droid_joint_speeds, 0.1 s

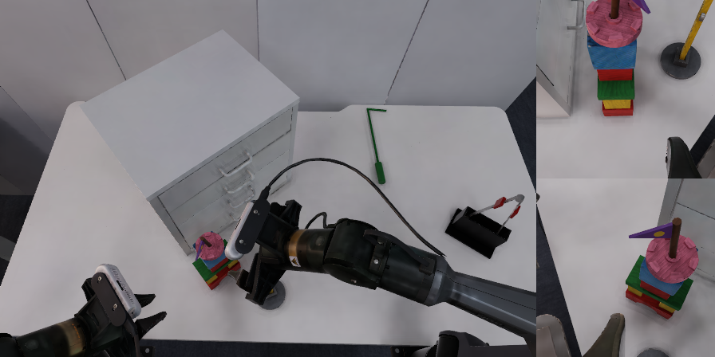R joints 65 81 -69 -4 42 0, 174 42 312, 26 61 -75, 92 -39 0, 91. L joints -44 20 -31 -5 63 8, 85 202 267, 42 -52 -74, -78 -62 -1, 29. Camera -11 6 892, 48 0 -88, -1 -100 -1

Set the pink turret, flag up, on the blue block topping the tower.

[-0.02, -0.02, 0.01, 0.05, 0.00, -0.05, 0.08, 0.00, 0.00, 0.00, 0.00, 0.00, 0.00, 0.70]
